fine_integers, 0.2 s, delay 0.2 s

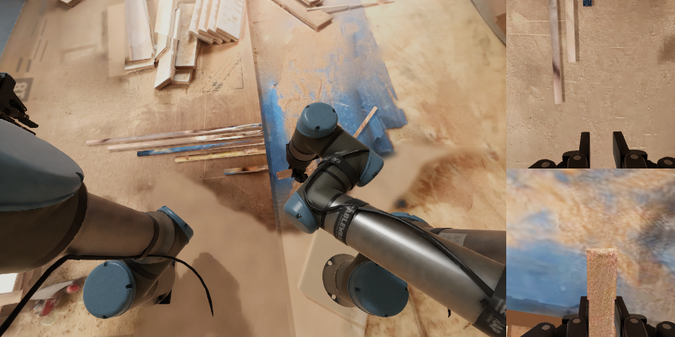R 333 -149 73, 0 -2 -100, -96 -27 0, 24. L 402 617 229, 0 0 -100, -99 -10 0, 23. Camera 75 -18 755, 36 0 -93, 0 -100 0
33293,-14943,7302,24890,-18862,259,2433,40216,61742,22950,23281,-21048,24,2312

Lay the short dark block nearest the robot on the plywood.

32758,-3925,6389,23496,-20585,253,36,40215,61748,22950,23277,-21052,4,2359
